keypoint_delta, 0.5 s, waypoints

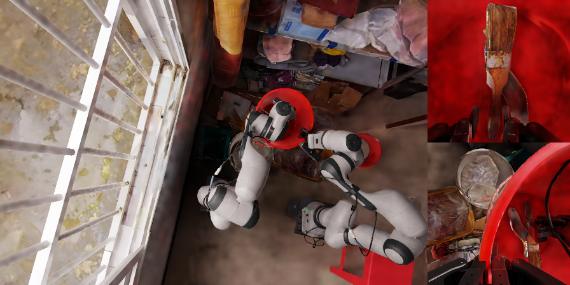R 440 1340 162, -27 94 18, -73 -33 59, 5. L 316 1457 245, 7 100 -2, 84 -7 -54, 34. Camera 2176, -1 100 10, 100 1 0

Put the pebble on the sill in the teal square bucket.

R500500501496498502504501496 L482319499504500500497500505
